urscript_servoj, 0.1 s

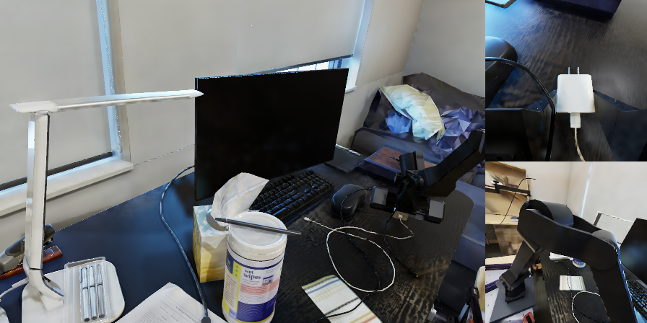R joints -52 123 66 8 14 15, 275 -420 38, 19 -65 -74, -95 -30 1, 38. Camera 170 561 591, 51 -73 -45, -79 -60 8
servoj([-0.9074, 2.1505, 1.1517, 0.1341, 0.2483, 0.2601])
rq_move(143)

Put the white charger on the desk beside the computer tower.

servoj([-0.9077, 2.1556, 1.1494, 0.1393, 0.2465, 0.2544])
rq_move(255)
